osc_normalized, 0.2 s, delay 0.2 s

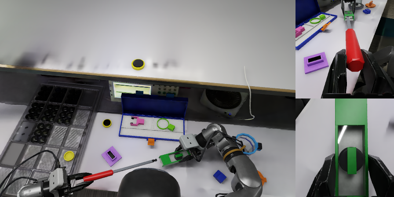R 265 -91 50, -31 61 -73, 90 43 -2, 38. L 129 207 130, 42 -87 -24, -90 -44 0, 18. Camera -23 10 820, 57 5 -82, 10 -99 1

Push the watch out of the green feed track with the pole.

[0.007, 0.017, 0.012, 0.000, 0.000, 0.000, 1.00, 0.000, 0.000, 0.000, 0.000, 0.000, 0.000, 1.00]
